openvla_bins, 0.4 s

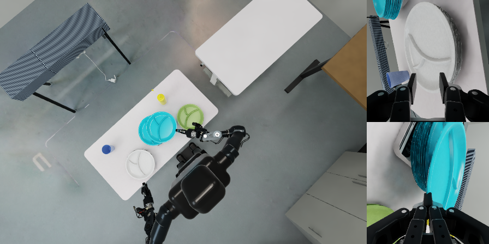R -52 70 1303, -81 -14 57, -54 -19 -82, 2. L -313 512 1282, -35 -68 64, 25 59 77, 35. Camera 1461, 0 -9 -100

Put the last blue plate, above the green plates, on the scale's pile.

83 140 150 126 134 115 0 128 128 128 128 128 128 104
